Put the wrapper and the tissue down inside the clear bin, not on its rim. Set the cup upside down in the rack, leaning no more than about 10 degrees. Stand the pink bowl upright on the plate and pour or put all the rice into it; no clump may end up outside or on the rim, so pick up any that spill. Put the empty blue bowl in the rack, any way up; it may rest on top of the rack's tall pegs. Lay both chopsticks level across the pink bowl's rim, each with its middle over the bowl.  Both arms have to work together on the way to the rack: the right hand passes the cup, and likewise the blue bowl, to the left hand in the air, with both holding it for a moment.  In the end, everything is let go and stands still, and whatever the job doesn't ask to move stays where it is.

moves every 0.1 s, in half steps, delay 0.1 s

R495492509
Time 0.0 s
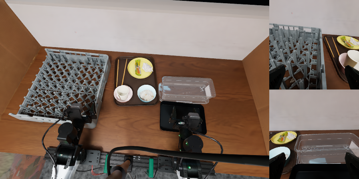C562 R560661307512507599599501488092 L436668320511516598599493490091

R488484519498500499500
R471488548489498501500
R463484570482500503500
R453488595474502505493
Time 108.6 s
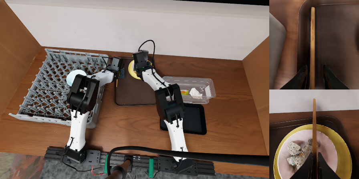C562 R515690399509566574599502487007 L472708394502578562600500496024

R502552492490500497494 L497520482494500500500
R502544494490500497494 L496516486
R501524496 L496516486
R500506500 L496516484
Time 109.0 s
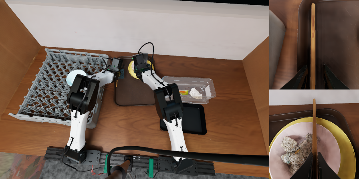C562 R515696398510569572599500487007 L471709393502579562600500496024

R500506500 L496516484
R500504500 L496516486
R500506500 L496516484
R500506500 L496516486
R500506500 L496516484
R500506500 L498516487
R500506500 L496516486
R500504500 L496516486
L496516486
L496516486
L496516484
R500504500 L496516484
L496514486
R498504501 L495512488
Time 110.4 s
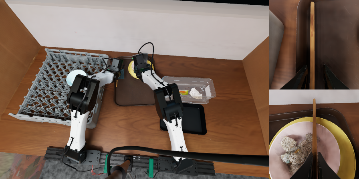C562 R515696398510569572599500486007 L472710393503579561600499496024

L495512488
R499504502500500500514 L495514488495500503490
R499504502500500500514 L495512488495500503490
R499504502500500500511 L495512488495500503495
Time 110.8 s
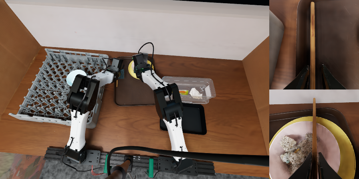C562 R515698397510570571599499486019 L472710393503579561600499496014

R499492504 L495512488
R498486506 L495512488
R498484506 L495512488
R498456508508500502500 L495512490498500501487
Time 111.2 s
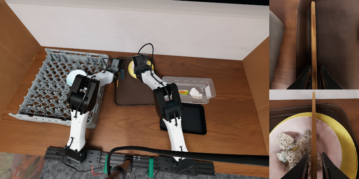C562 R515699397510571570599499486020 L472710393503579561600499496014

R495430511510500503500 L495512490498500501487
R494386515515500506500 L495512488495500503495
R492342521521500508500 L495512488495500503495
R501332496522500509506 L495512490495500503495
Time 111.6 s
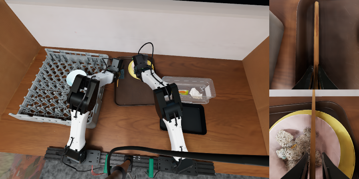C562 R516698396512573567599497487020 L472710393503579562600499496006

R508330473522500509506 L495512490
R521348429521500506513 L498482493498500501495
R530382396515500505511 L501452496500500500495
R537414375512500503516 L506398502507500498495
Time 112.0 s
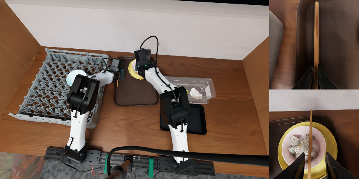C562 R518680389510569571599500486033 L472710393503579561600499496006

R536424371512500503511 L514346510514500496495
R537430367514500502516 L529316515519502493495
R536432365516500503511 L545294524528502489495
R537442359514500502516 L562322529528500489495
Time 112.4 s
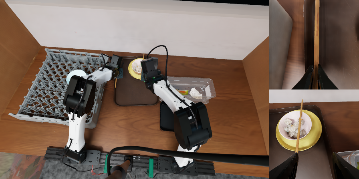C562 R526673367510569572599499487054 L470701388500584555600502496006

R540450357510500503511 L580368526523500492495
R541452360510502503516 L601420525516500496495
R541456362510502503511 L611456528511500499495
R539458368512502501515 L616480530509500498495
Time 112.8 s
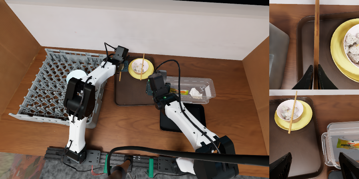C562 R533667342510568573599499487075 L481685391503580560600502493006

R539462374512502503510 L617488526509502498495
R530470405512502503509 L612482529512502495495
R521476435512502503500 L608474536512502493495
R507496471506502502500 L582474532512500493495
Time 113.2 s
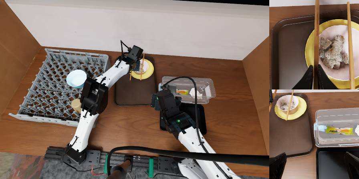C562 R539662323510566575599500487090 L499689394504581558599504488006

R500512492502502499500 L561480528512498493495
R498512499 L523492521506500493495
R501508498 L500498523502502492495
L497492516502502492495
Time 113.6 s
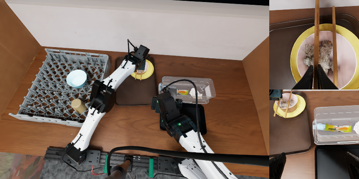C562 R539663321511566574599499487091 L506691397505581558599503487006

R499496498 L504488514504502493495
R499496498 L505488512504500495495
R499496498 L508488509
R499496498 L508488509
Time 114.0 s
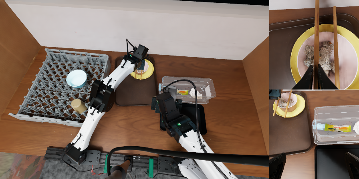C562 R539663321511566574599499487091 L505692398506581558599502486006

R501496498 L510482509506502495495
R499496498 L510476509508502494495
R499496498 L509474511507500496495
R499496498 L507478506506500495495
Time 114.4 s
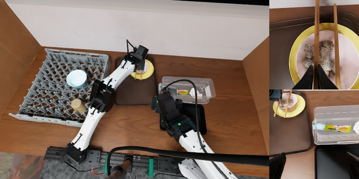C562 R539663321511566574599499487091 L506693398507581558599502486006

R501496498 L507476506506500495495
R499496498 L508474507506500495495
R501496498 L508474507506500495495
R501494498 L508474509506500495495
